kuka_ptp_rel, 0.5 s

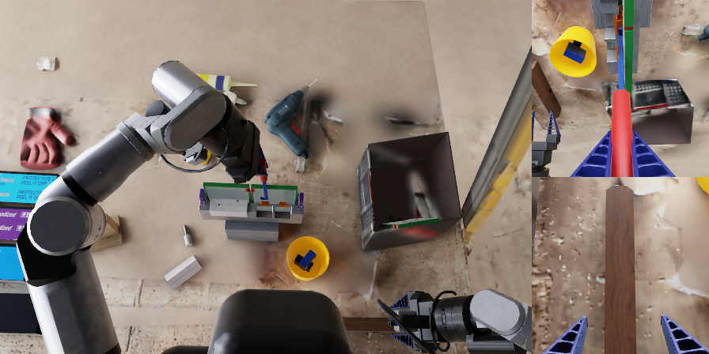R joints -32 -113 74 -125 44 -29 -20, 179 -300 87, 4 54 -84, 100 3 6, 60. L joints -116 49 -83 -65 -51 -81 137, 444 8 352, 0 -35 -94, 100 -3 1, 16. Camera 55 -18 1173, 41 2 -91, 2 -100 -1

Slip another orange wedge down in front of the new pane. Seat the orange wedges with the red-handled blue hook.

R: PTP_REL {A1 0.24, A2 2.58, A3 -0.26, A4 1.74, A5 3.65, A6 -1.30, A7 5.23}
R: GRIP(60.1)
L: GRIP(0.0)
